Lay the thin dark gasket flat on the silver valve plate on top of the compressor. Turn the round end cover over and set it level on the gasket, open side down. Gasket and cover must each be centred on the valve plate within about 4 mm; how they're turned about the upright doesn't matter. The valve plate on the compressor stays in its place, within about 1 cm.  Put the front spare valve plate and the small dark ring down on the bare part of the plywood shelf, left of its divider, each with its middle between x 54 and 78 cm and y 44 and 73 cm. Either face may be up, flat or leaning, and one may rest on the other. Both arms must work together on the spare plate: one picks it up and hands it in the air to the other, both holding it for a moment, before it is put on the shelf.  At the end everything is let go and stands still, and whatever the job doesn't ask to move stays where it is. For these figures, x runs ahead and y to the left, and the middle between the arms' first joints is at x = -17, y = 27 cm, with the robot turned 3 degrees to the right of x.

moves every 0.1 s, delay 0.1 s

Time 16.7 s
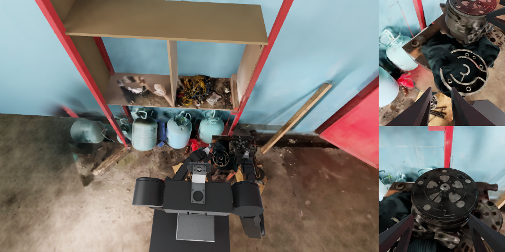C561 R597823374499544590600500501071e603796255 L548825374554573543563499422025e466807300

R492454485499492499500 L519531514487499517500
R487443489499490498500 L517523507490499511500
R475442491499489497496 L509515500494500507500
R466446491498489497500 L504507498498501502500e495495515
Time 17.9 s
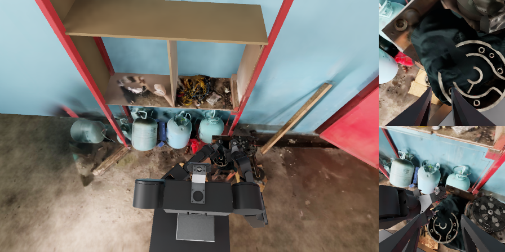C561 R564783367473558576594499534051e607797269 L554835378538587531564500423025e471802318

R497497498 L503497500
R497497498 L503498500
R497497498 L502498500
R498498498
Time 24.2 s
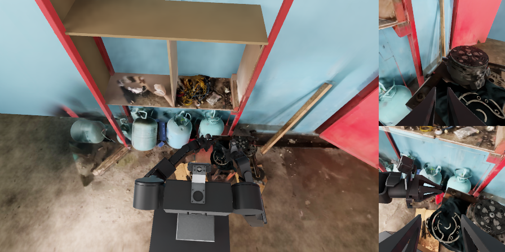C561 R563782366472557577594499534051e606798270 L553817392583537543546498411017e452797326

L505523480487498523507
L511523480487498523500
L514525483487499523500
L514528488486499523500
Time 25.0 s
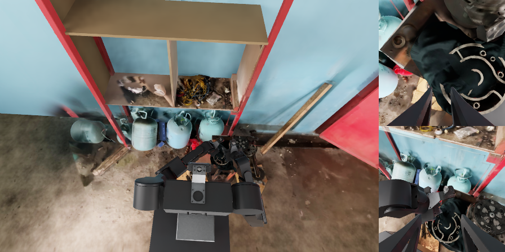C561 R563782366472557577594499534051e606798270 L557836382543586526553499415023e467796331

L498502503
L498501503
L498501502
L498501502
L498501502
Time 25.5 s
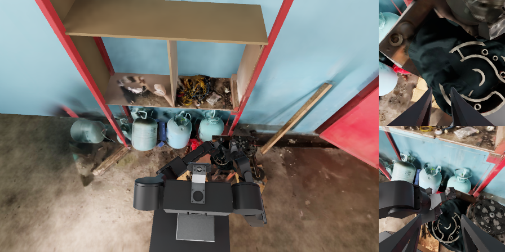C561 R563782366472557577594499534051e606798270 L557837382543586526553499415023e468795331

L498501502
L498501502
L498501501
hold
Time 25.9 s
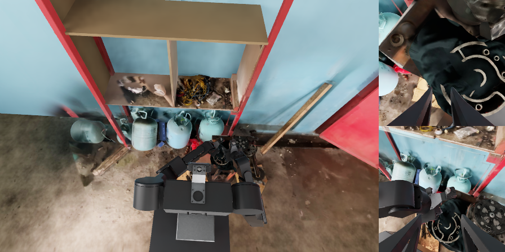C561 R563782366472557577594499534051e606798270 L557837383543587526553500415023e468795332

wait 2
L503510503
L507520505
L506524504
L511519501
L511516501
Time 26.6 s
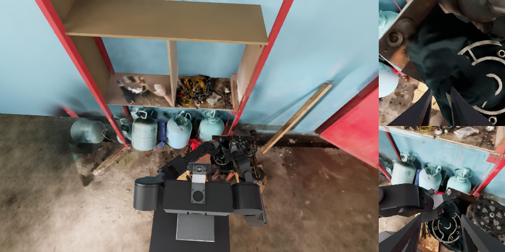C561 R563782366472557577594499534051e606798270 L558843386543586528553501415023e470794333

L507520500e509493510
L504512500e505494508
L501503501
L501501499499500500476
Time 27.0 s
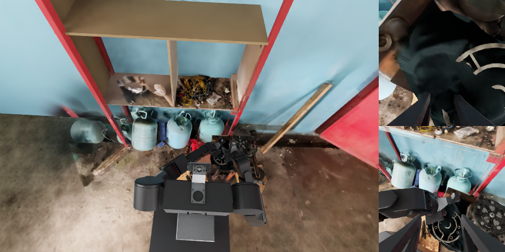C561 R563782366472557577594499534051e606798270 L561848386542587527553501415024e473792336

L501501499499500499476
L501501499499499499489
L500502499499499500492
L501502498499499500492
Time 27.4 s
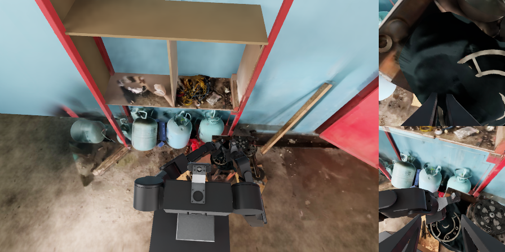C561 R563782366472557577594499534051e606798270 L561848386542587527552501415008e473792336

L501501498499500499492
L501501498
L500501499
hold
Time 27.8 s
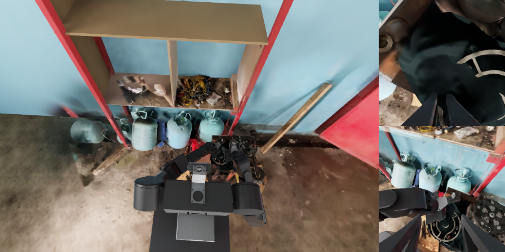C561 R563782366472557577594499534051e606798270 L561848386542587527553501415008e472792335

hold
L494492500501501497492
L488483500503502494492
L482467502508503487492
L480454506511504481492
L488447508514504475492
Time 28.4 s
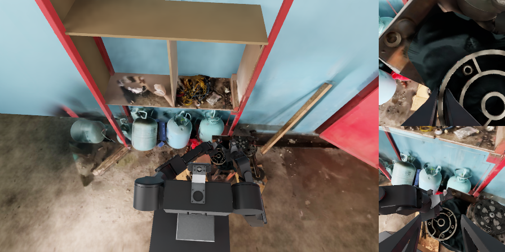C561 R563782366472557577594499534051e606798270 L554842387554579529549498413008e463794333

L496446509516504472492
L499453506515504472492
L500457505514503472492
L497461507513503473492
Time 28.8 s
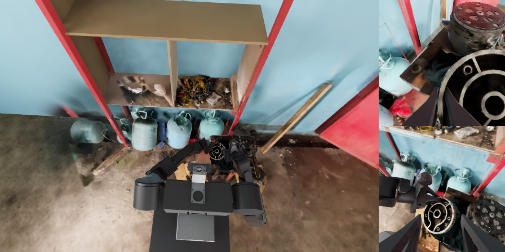C561 R563782366472557577594499534051e606798270 L554825391581544539544497410008e452795330

L496461508513503474492
L495465510512502475492
L494468511513502475492
L494468513513502476492
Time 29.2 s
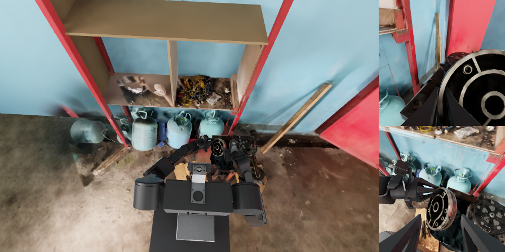C561 R563782366472557577594499534051e606798270 L554812392592501539539495408008e449795330

L495466515513502476492
L497460517514501476492
L503459514514502476492
L507465509511503481492
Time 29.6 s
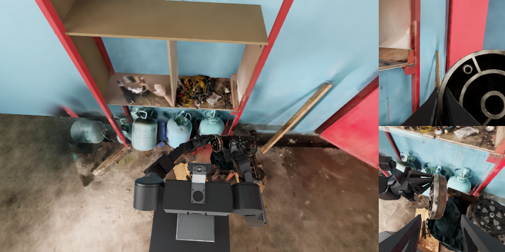C561 R563782366472557577594499534051e606798270 L550803397587468536537497407008e451793333

L508474508508503487492
L505483503505502493492
L507489501503502499492
L506487497503502499492
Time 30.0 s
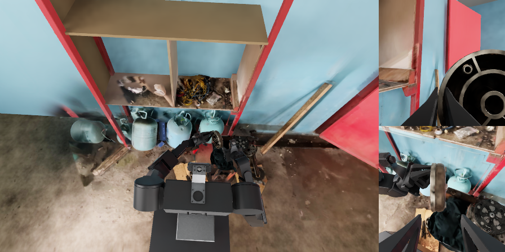C561 R563782366472557577594499534051e606798270 L550798400582453533536497407008e456791337

L506485498503502498492
L506485498503502498492
L506485497503502498492
L505485498503502498492
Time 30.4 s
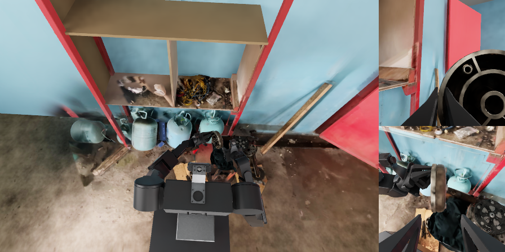C561 R563782366472557577594499534051e606798270 L550798400582453533536497407008e456791338

L505486498503501498492
L503491499
L502496498
hold
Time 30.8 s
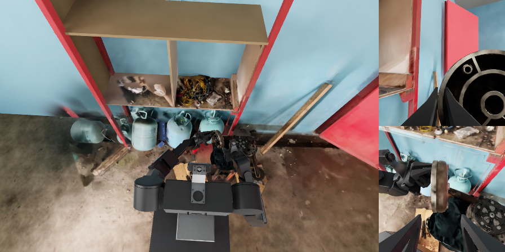C561 R563782366472557577594499534051e606798270 L552794399582451530534499406008e456790338

hold
hold
R497505506
R494510512
R492516514
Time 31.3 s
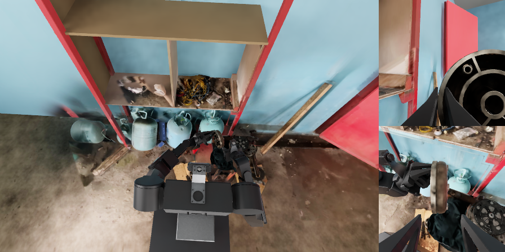C561 R562783367473557578594499534051e605798271 L552794399582451530534499406008e456790338

R493515515498501500500
R495513514
R494508511
R497508509
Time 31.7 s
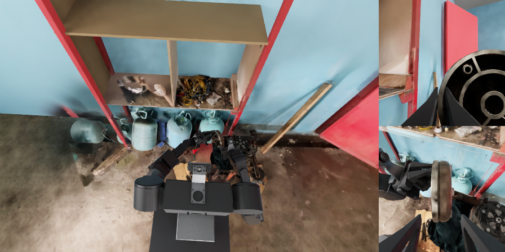C561 R560787372473558577594500533051e602800273 L552794399582451530534500406008e456790338

R497507508
R497507508
R497507508
R496506509
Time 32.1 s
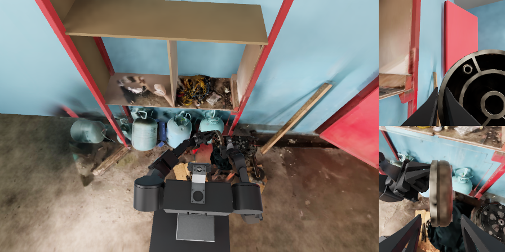C561 R559789374473558577594500533051e601800274 L552794399582451530534500406008e456790338

R497507509
R498505507
R499503504
R499502502
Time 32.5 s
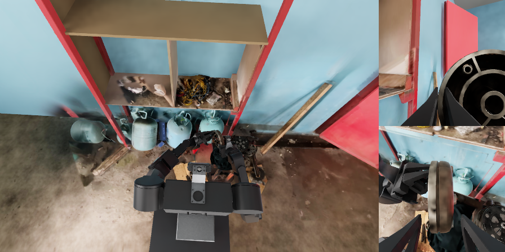C561 R559790375473558577595500533051e601801275 L552794399582451530534500406008e456790338

R499501503
R499501502
R499501502
R499502502500500499460
R499501502500500500460
R499500501500500500464
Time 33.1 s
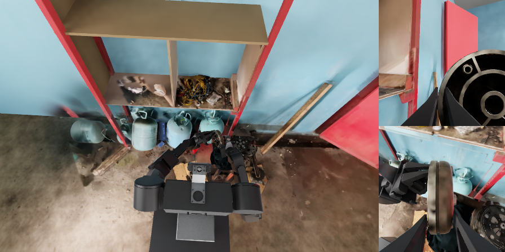C561 R559791376474558577595499533030e601801276 L552794399582451530534500406008e456790338

R500500501500500500471
R499500500500500500471
R500500500500500500471
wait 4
L500501500500500500514
L500501500500500500514
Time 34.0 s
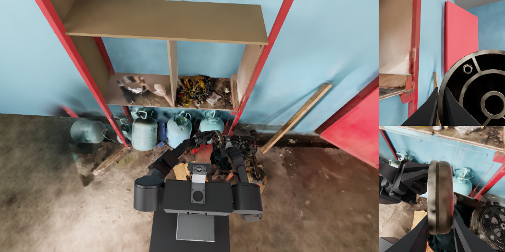C561 R559791376474558577594499533030e601801276 L552794399582451530535500406009e456790338

L500501500500500500512
R500495500 L500504501
R500494500 L500505501
R500494499 L500505501
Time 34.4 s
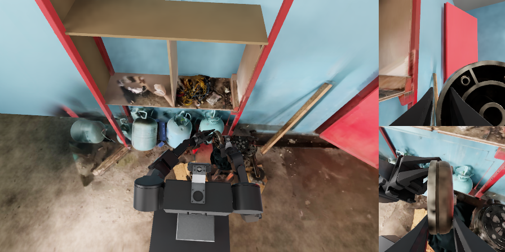C561 R559793376474560576595500533030e601801276 L552793399581450530534500406021e456790338

R500495499 L500503501
R500497500 L500503501
L500503501
L492508497
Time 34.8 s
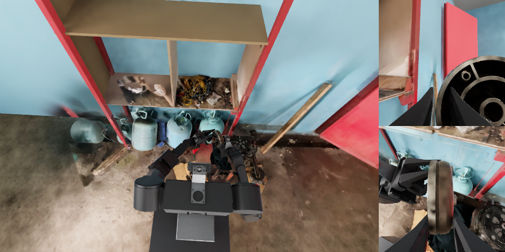C561 R559791376474559577594499533030e601801276 L552794399581450530534500406021e456790338

L484512494
R506501500504499495490 L478519490493502500500
R512504500507498490490 L474527487486503500500
R524510497509497483490 L478526487480503499500
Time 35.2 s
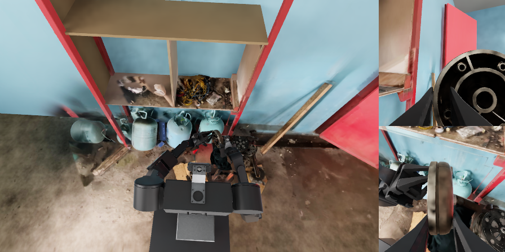C561 R558790377474555579594495535030e602800275 L548796397581450531532494405021e454791336

R532515496511496477490 L487520487477504497500
R535521495510497476490 L492510490479504496500
R534523496509497477490 L493507493479504496500
R534522496510497477490 L494509492478504496500
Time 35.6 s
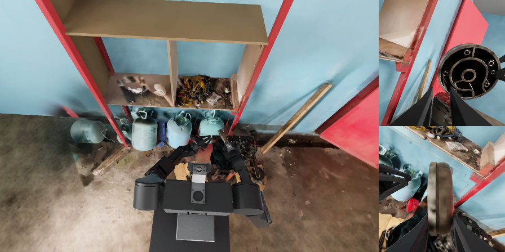C561 R569792377484541590582455535030e613793268 L545805393582461541524457413021e451796328

R535521496510497476490 L495511491478504497500
R536522496509498477490 L496510490479505496500
R536521497510498477490 L497507490479505496500
R536523497510498476490 L497508491479504496500
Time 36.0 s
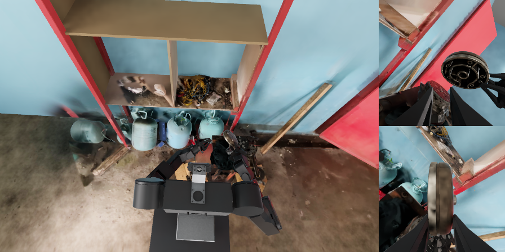C561 R579795377490527596563428528030e619788262 L545810391584472546517432428021e450799322

R535526496509499476490 L497507489480504496500
R534530497507500476490 L497508490479505496500
R532532497507501476490 L497506490479505496500
R530535498506503475490 L496507490479505497500e496506481
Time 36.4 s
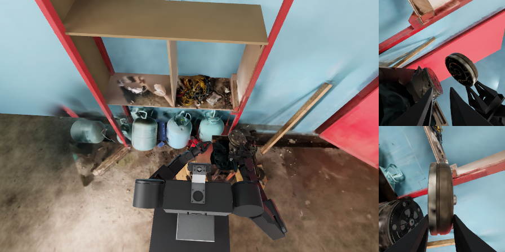C561 R591801377494509599529405510030e622784258 L546815388587486548508410458021e450802315

R529540498504505475490 L495507489479504496500e496506481
R522540498502504482490 L495506491479503495500
R516538498500504489490 L499503490480505495500
R510530500500503494490 L497501493484503496500
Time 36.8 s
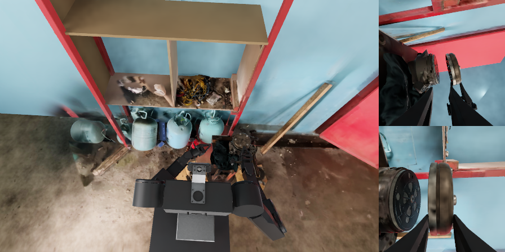C561 R598812376498504600503400504030e621785258 L546819385589497545503401487021e449803311

R508524503 L496500494489502498500
R506514503 L495500495494501498500
R505507502 L493497498
R504500501 L493499499
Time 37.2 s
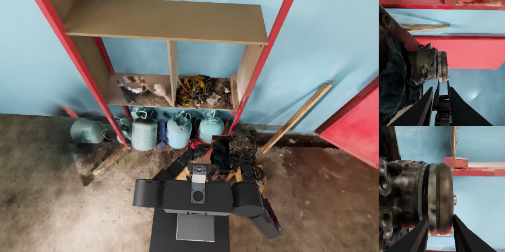C561 R600819376500505600501400505030e619788259 L547820383591501542500400501021e449804310

R504500501 L494499498
R503500501 L494500498
R502500501 L494499498
L494501499
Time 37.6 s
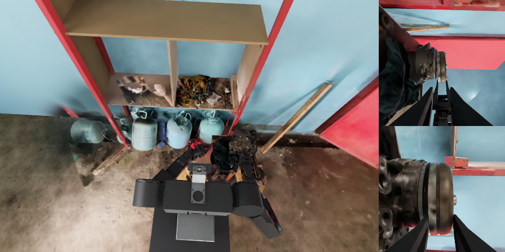C561 R600820376500505600500400505030e619788259 L546820383591500542500400501021e449804309

L496500500
hold
hold
hold
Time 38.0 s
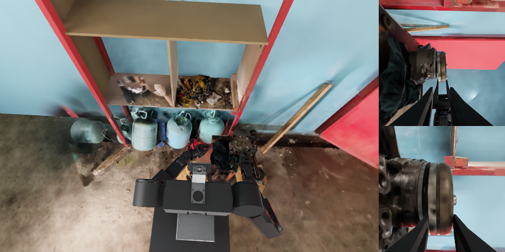C561 R600820376501504600500400504030e619788260 L545820383591500542500400501021e448804309

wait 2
R498500500
R496499500
R497499500
R497499500
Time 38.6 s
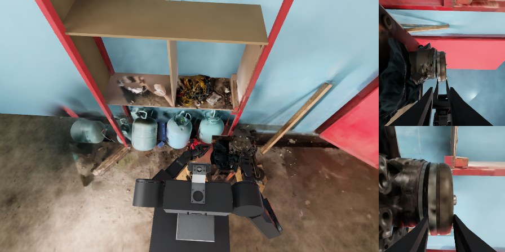C561 R600820376501504600499400504030e619788260 L545820383591500543500400501021e448804309

R497499500500500501531
R497499500500500501531
R497499500500500500527
R497501499499500500508
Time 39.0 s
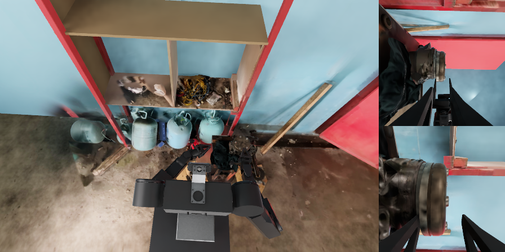C561 R600818377501503600499400503059e619788260 L545820383591500543500400501021e448804309

R499505497
R499504497
R499504497
R499504494
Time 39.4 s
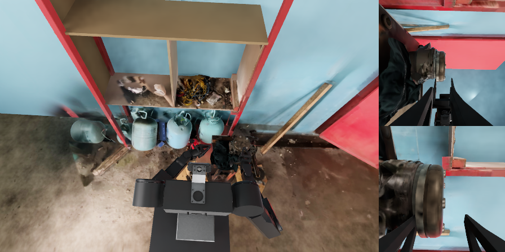C561 R599818377501503600499400503060e619788260 L545820383591500543500400501021e448804309

R500503492
R500503491
R501504492
R502503495
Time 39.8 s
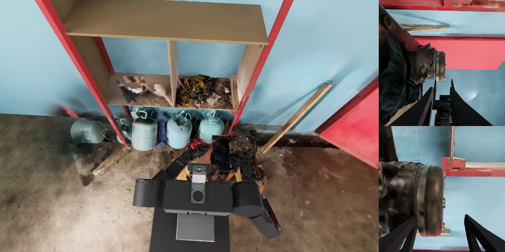C561 R599818375501503600500400503060e618788259 L545820383591500543500400501021e448804309

R502502496
R502503496
R502503497
R502502498
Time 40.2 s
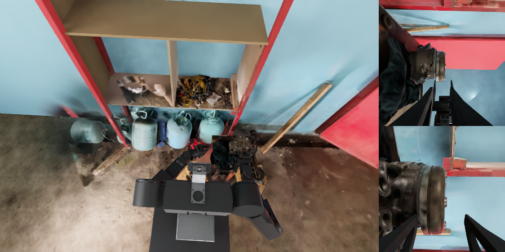C561 R599819375501504600500400504060e618788258 L545820383591500543500400501021e448804309

R501501499
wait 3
R501500500500500500475
R500501500500500500475
R500501500500500500487
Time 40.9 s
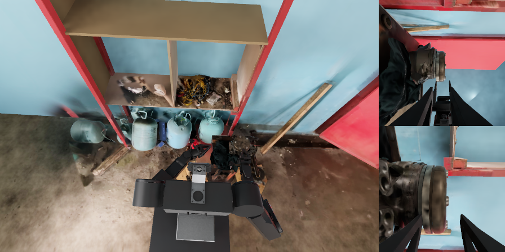C561 R599819374501504600500400504034e618788258 L545820383591500543500400501021e448804309

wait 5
R499499501
R499499502
R499499503
R499499503
R499499504
R499499505
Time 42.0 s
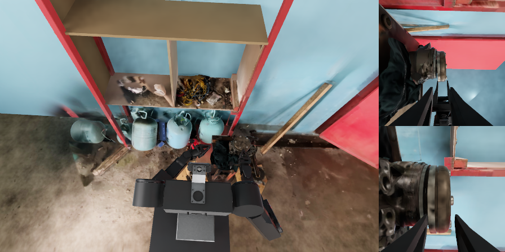C561 R599819374501505600500400505035e618788258 L545820383591500543500400501021e448804309

R498498506
R497497507
R496497507
R496497507
